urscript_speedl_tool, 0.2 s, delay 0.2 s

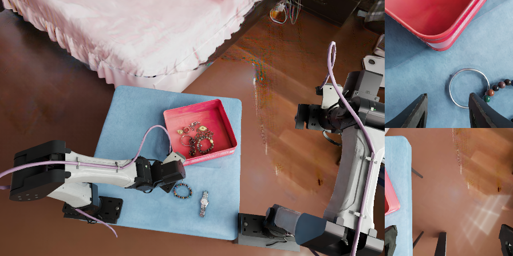R 371 597 342, 7 88 47, 99 -1 -13, 90. L -63 863 252, 25 91 34, 80 1 -59, 36. Camera 908, 2 89 46, 100 -2 0

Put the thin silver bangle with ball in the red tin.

speedl(in_tool([0.000, 0.000, 0.000, 0.00, 0.00, 0.00]), a=5) # right
rq_move(0) # right
speedl(in_tool([-0.017, 0.001, 0.037, 0.01, -0.01, 0.01]), a=5) # left
rq_move(167) # left
